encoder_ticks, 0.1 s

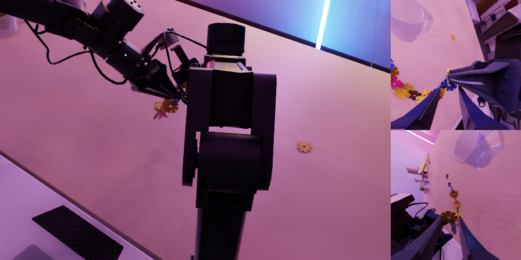R joints 34 86 59 -12 -21 53, 319 -13 159, 37 72 -59, -1 -63 -77, 31. L joints -35 86 58 -15 22 -32, 298 3 148, 32 -71 -63, -35 -71 62, 31. Camera -268 -476 707, 60 45 -66, 60 -80 0
2433,3023,2722,1915,1806,2653,31,1649,3024,2710,1883,2296,1689,31

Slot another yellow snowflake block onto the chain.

2436,3026,2715,1891,1789,2652,0,1654,3022,2720,1905,2282,1688,0
